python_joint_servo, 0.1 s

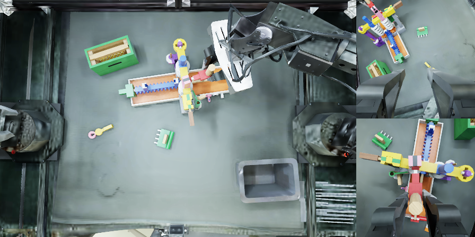R joints -28 1 7 13 69 131, 147 -78 193, -8 27 -96, 95 32 1, 22. L joints -4 -63 32 3 77 20, 11 308 320, 0 -68 -73, -92 29 -27, 32. Camera -5 -7 717, 7 1 -100, 1 -100 0
right.servo_j([-0.492, 0.016, 0.118, 0.219, 1.205, 2.293])
right.gripper.move(0.022)
left.servo_j([-0.067, -1.101, 0.556, 0.052, 1.350, 0.342])
left.gripper.move(0.032)

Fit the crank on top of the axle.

right.servo_j([-0.486, 0.014, 0.120, 0.218, 1.202, 2.300])
right.gripper.move(0.000)
